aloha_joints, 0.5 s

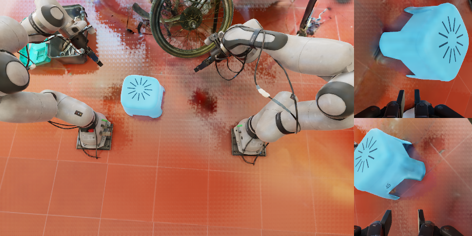R joints 57 -21 -24 -154 52 135 -54, 280 -129 251, -22 66 -72, 68 -42 -60, 40. L joints -21 -17 28 -145 -20 97 59, 285 401 250, -46 -50 -73, -56 -48 67, 18. Camera -228 -28 1201, 23 0 -97, 4 -100 1
[-0.370, -0.302, 0.497, -2.536, -0.343, 1.689, 1.038, 0.20, 0.999, -0.362, -0.416, -2.690, 0.907, 2.353, -0.936, 0.45]

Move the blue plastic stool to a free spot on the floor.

[-0.406, -0.130, 0.536, -2.481, -0.399, 1.605, 1.207, 0.20, 1.122, -0.241, -0.442, -2.684, 1.184, 2.364, -1.204, 0.46]
